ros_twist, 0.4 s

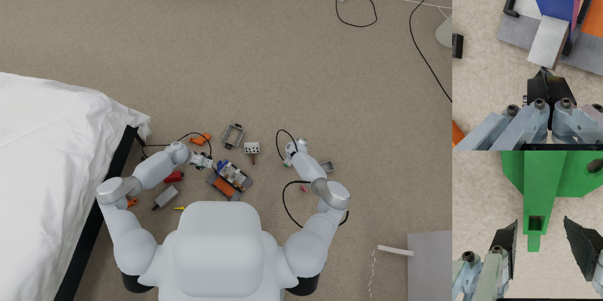R 600 -425 37, 40 -29 -87, 59 80 0, 44. L 475 68 73, 8 -49 -87, -92 30 -26, 0. Camera 43 -14 1495, 34 0 -94, 1 -100 0

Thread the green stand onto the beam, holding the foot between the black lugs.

right_twist: {linear: {x: 0.014, y: -0.012, z: -0.031}, angular: {x: 0.00, y: 0.00, z: 0.00}}
right_gripper: {position: 0.043}
left_twist: {linear: {x: 0.000, y: 0.000, z: 0.000}, angular: {x: 0.00, y: 0.00, z: 0.00}}
left_gripper: {position: 0.000}
